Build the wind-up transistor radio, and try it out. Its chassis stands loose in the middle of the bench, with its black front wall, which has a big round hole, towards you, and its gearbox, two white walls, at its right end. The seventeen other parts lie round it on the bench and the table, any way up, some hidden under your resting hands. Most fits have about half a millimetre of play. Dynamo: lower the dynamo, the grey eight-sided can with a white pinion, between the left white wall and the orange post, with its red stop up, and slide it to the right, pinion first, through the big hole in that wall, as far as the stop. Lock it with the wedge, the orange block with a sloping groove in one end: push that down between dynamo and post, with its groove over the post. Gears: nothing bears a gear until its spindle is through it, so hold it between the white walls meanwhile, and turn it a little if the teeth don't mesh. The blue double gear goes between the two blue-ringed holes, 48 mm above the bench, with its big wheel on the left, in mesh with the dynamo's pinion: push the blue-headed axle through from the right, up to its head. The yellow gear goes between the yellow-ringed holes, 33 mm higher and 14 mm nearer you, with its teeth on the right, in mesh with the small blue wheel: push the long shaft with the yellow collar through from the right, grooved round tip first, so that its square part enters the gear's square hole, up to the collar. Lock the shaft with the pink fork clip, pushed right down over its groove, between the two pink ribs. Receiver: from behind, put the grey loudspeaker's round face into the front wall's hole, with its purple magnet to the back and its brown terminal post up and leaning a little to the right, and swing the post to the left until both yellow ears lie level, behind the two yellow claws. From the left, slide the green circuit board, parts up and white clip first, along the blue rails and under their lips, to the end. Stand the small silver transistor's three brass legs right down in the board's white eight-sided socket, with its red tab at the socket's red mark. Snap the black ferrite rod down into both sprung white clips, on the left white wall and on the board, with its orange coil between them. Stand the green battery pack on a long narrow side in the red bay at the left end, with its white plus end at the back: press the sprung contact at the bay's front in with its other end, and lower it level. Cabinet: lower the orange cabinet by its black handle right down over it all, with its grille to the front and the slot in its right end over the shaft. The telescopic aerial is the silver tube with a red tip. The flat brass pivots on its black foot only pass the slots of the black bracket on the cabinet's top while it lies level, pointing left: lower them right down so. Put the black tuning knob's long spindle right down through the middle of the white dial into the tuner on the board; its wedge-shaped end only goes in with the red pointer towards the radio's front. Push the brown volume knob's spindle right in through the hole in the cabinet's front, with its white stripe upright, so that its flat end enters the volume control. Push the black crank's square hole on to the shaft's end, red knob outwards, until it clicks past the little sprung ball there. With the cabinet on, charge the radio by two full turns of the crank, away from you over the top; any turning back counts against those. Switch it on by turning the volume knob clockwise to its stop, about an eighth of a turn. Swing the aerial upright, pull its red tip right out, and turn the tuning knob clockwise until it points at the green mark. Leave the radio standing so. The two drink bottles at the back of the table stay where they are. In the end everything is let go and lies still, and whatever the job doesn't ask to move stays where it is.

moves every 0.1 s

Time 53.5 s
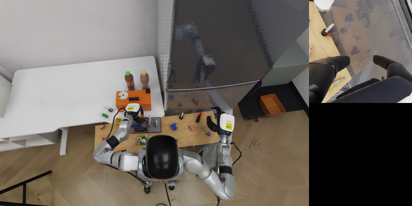C562 R584725347462552576533430564044e579707249 L479758357549587505496497600021e433715289

L502501497
L502499497500500499490
L502499498
L503498499
L503497501
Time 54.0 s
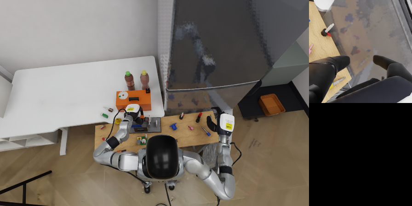C562 R584725347462552576533430564044e579707249 L479759356549587504495498600021e433715289

L503497500
L503498500
L502498500
L501499500
L501499500
hold
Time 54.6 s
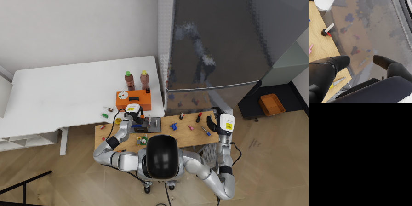C562 R584725347462552576533430564044e579707249 L480758356549587505495497600021e433715289

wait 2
L501503499
L500506499
L500507499
L500509499
L501510499
L501509499
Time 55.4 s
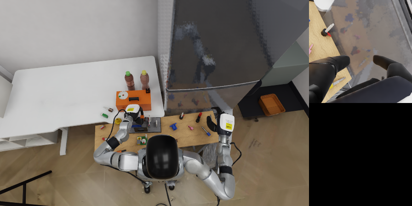C562 R584725347462552576533430564045e579707249 L480760356550587505495497600021e433716288

L501506499
L501504499
L501503499
L501502499
L501502500
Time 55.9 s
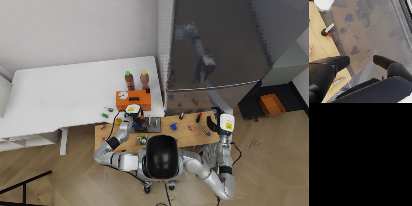C562 R584725347462552576533430564045e579707249 L480761356550587505495497600021e434716288

L500502499
hold
hold
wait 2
L500503500
L500506500
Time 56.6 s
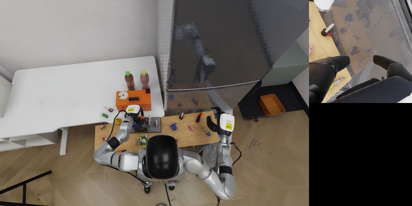C562 R584725347462552576533430564045e579707249 L480762356550587505495497600021e434717288

L500506500
L500507500
L500508500
L500506500
L500506499
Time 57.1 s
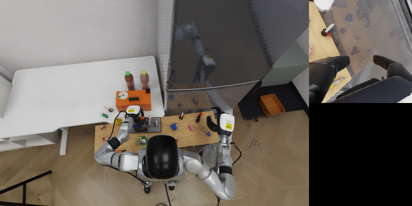C562 R584725347462552576533430564045e579707249 L480764356549587505495497600021e434718288

L499507499
L499506499
L499505499
L500500500500500500490
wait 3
L500501500
L499502500
L499502500
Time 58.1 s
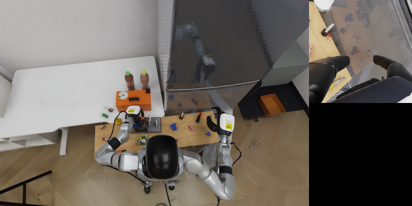C562 R584725347462552576533430564045e579707249 L480765356550587505496496600021e434718288

hold
hold
hold
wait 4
R500498500499500500485 L499501499500500500522
R500497500499500500485 L498501499500500500522
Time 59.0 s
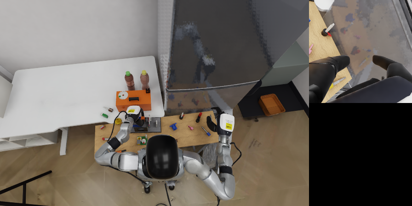C562 R584726347462552576533431564039e579707249 L480765356550587505497496600025e434718287

R501493502498502502493 L498501499500499500517
R501491503497503503500 L498500500500499500506
R503497506493506506500 L497495501
R504504508490509508500 L498489501
R507518505487511510500 L498485501
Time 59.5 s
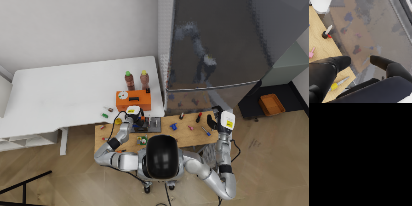C562 R585725349463556574543440567035e580705249 L480764356549587505497496600030e434717287

R509527500486512511500 L499483501
R511536493486511511500 L499483501
R510541489486511511500 L500483502
R507531490490507508500 L499488502
R507530487491507507500 L499489502
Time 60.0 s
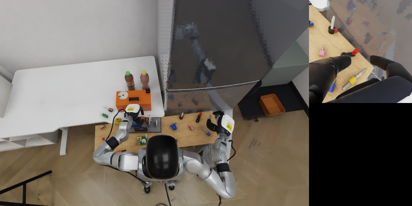C562 R589738346465563569562461568035e580706250 L480758356550587505497496600030e433715288

R507531484491507507500 L498489501501498500500
R509533482491507507500 L498488501
R509534479490507508500 L494484502504497500500
R509535476490507508500 L489481504506495501500
R508535475490508508500 L488478504507494501500
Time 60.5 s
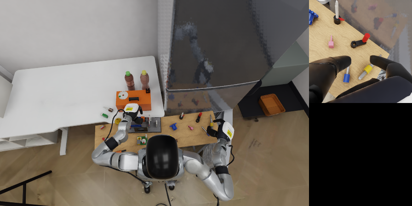C562 R592750338464568564573477564034e578708248 L478754356549587509493493600030e432714286

R508535475490508507500 L478476504510492501500
R507535475490507507500 L468474503512491501500
R506535475490507507500 L463471503514491501500
R504531481491506507500 L464470501515492500500
R502527487493505506500 L465471498515492500500
